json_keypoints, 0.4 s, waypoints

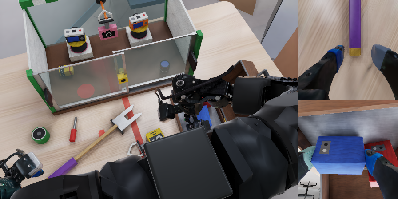R 223 -186 41, -5 -31 -95, 98 -21 2, 66. L 195 271 49, 23 -54 -81, -92 -40 1, 37. Camera -51 66 787, 45 -16 -88, -34 -94 0
{"right": {"points": [229.5, -149.2, 154.6, 181.6, -177.7, 40.0, 265.4, -195.3, 41.3]}, "left": {"points": [167.6, 336.1, 146.1, 168.9, 259.6, 49.3, 221.5, 282.5, 48.9]}}

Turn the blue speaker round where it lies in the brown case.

{"right": {"points": [230.5, -151.0, 146.9, 186.8, -179.4, 32.7, 259.3, -194.4, 32.6]}, "left": {"points": [167.1, 334.8, 146.5, 168.9, 258.8, 49.2, 222.6, 282.4, 49.4]}}
